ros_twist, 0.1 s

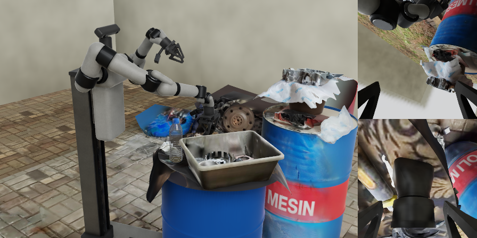R 450 230 57, 10 8 -99, 20 97 10, 71. L 278 253 415, 77 -3 -64, -33 84 -43, 89. Camera 961 -1651 823, -32 88 -34, 94 34 0

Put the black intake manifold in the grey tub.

right_twist: {linear: {x: 0.000, y: 0.004, z: 0.000}, angular: {x: 0.00, y: 0.00, z: 0.00}}
right_gripper: {position: 0.069}
left_twist: {linear: {x: 0.000, y: 0.000, z: 0.000}, angular: {x: 0.00, y: 0.00, z: 0.00}}
left_gripper: {position: 0.089}
